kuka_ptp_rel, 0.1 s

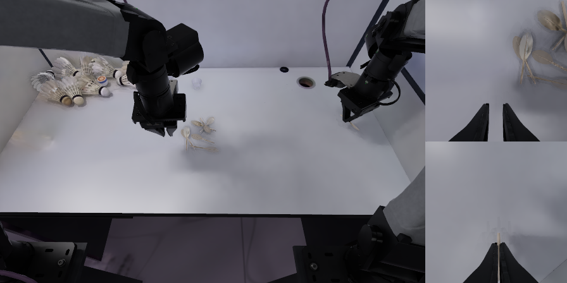R joints -13 112 75 -52 1 -41, 343 -390 40, 0 -1 -100, 46 -89 1, 1. L joints -44 111 81 -59 -2 -47, 267 63 76, 5 1 -100, 6 -100 0, 13. Camera -51 -51 495, 57 2 -82, 1 -100 -1

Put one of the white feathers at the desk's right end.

R: PTP_REL {A1 -0.11, A2 0.23, A3 -0.17, A4 0.33, A5 0.03, A6 -0.23}
R: GRIP(0.0)
L: PTP_REL {A1 -0.21, A2 0.70, A3 0.48, A4 0.06, A5 0.23, A6 -0.41}
L: GRIP(12.9)
